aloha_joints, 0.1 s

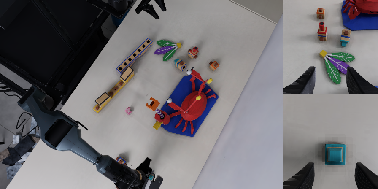R joints -1 139 -113 5 50 -9, 553 -322 54, 34 3 -94, 8 -100 0, 51. L joints -4 38 -26 -8 31 9, 232 279 204, 77 -8 -63, -10 -99 -1, 43. Camera 453 -195 964, -12 18 -98, 84 55 0
[-0.072, 0.661, -0.450, -0.140, 0.539, 0.154, 0.43, -0.010, 2.422, -1.966, 0.096, 0.879, -0.165, 0.51]

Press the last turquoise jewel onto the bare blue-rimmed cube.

[-0.072, 0.661, -0.450, -0.140, 0.539, 0.154, 0.44, -0.007, 2.445, -1.986, 0.096, 0.872, -0.165, 0.51]
